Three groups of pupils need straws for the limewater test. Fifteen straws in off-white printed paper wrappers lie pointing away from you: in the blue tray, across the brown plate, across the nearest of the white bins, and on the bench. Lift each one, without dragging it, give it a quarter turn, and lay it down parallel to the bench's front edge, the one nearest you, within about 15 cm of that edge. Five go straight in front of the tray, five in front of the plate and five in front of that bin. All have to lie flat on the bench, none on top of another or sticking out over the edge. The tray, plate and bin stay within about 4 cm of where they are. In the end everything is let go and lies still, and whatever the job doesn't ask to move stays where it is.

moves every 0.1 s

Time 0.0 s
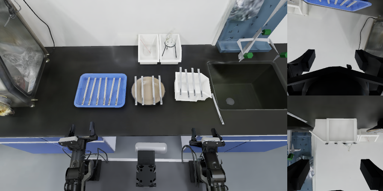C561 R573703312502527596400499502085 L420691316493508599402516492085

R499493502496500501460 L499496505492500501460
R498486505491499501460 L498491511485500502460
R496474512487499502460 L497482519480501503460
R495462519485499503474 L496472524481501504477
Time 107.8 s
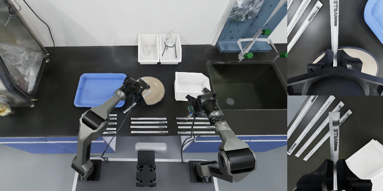C561 R568706341510597524435488575004 L489719362509599511434497575006

R499539503499519500496 L534503473499520499494
R501541511499519500496 L531507475499520499494
R502543514498518500496 L529509478499520499494
R502542515497518500496 L526513482499520499494
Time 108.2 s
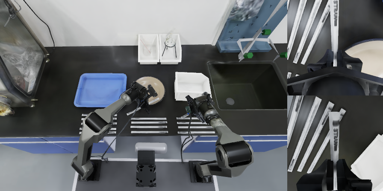C561 R567715343512597523455485588004 L497721354510599508453498588006

R502541514497518500496 L524518484499520499494
R503539512498518499496 L520522487499520499494
R503536511498518499496 L517524489499520500494
R503533509498518500496 L514523492499521500494
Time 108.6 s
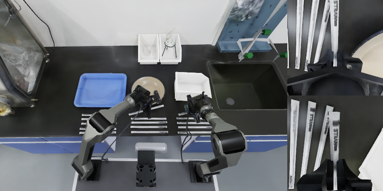C561 R567724347514597519478484596004 L502727350510599505474498597006

R502531507498516500496 L511521494499519499494
R502523505498511499496 L509515495499514499494
R502521504498509498496 L508513496499511498494
R502520503498508498496 L507513496499510498494
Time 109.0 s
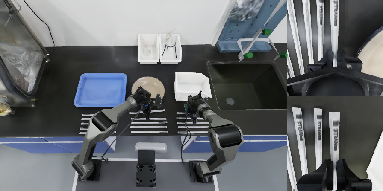C561 R567729348515597517494484598004 L503731350511599503491498600006

R502520502498508498496 L507513496498510499494
R502517501498505498496 L507510496498508499494
R502517500497501498496 L506509497498504498494
R502518500497499497496 L507508498
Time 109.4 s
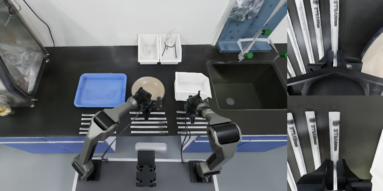C561 R567732349515597517502483598004 L503734349510599501500499600006

R502519499497498497496 L507509498
R502518498497498497496 L506508498
R503516497496497496496 L505507497
R503515495496497496496 L504504497
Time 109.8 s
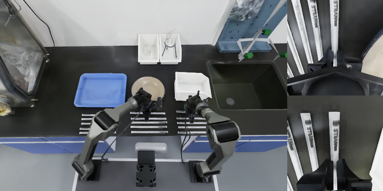C561 R567733350515597518503482598004 L503736349511599501500499600006

R503514494496497496496 L504503497
R503513495496497497496 L504503497
R503513495495497497496 L504503497
R502510495496497497496 L504503498
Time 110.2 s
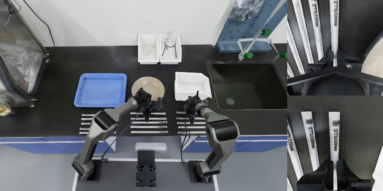C561 R568735350516597516502484599004 L504736349512599500500500600006

R502506497498498498496 L502502499
R501504497 L501500499
R501503498
R500502499
